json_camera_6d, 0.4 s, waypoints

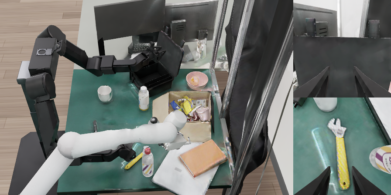R -81 320 2037, 42 33 84, 65 54 -54, 38. L 103 -311 2380, 80 -44 41, 60 58 -55, 42. Camera 1769, 0 -69 -72
{"right": {"position": [-0.081, 0.320, 2.037], "rotation": [0.635, -0.773, -0.013, 0.645, 0.539, -0.541], "gripper": 0.038}, "left": {"position": [0.103, -0.311, 2.380], "rotation": [-0.002, -0.692, -0.722, 0.601, 0.576, -0.554], "gripper": 0.042}}

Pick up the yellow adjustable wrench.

{"right": {"position": [-0.088, 0.332, 2.037], "rotation": [0.652, -0.758, -0.006, 0.639, 0.555, -0.532], "gripper": 0.038}, "left": {"position": [0.103, -0.311, 2.380], "rotation": [-0.004, -0.691, -0.723, 0.602, 0.576, -0.553], "gripper": 0.044}}
